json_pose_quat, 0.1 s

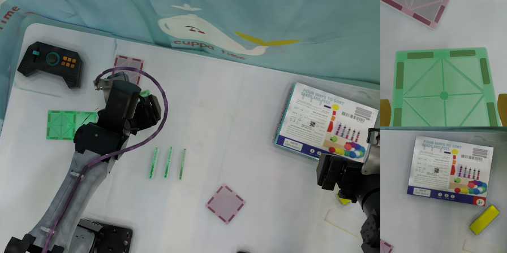R 279 -271 303, 47 0 -89, 3 -100 2, 93. L 319 177 85, 40 -6 -91, 44 -86 25, 74. Camera 220 32 1087, 9 1 -100, 20 -98 1
{"right": {"position": [0.279, -0.271, 0.303], "rotation": [0.005, 0.971, 0.017, 0.239], "gripper": 0.093}, "left": {"position": [0.319, 0.177, 0.085], "rotation": [0.084, 0.946, 0.250, 0.191], "gripper": 0.074}}

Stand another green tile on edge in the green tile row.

{"left": {"position": [0.288, 0.172, 0.106], "rotation": [0.145, 0.920, 0.345, 0.115], "gripper": 0.061}}
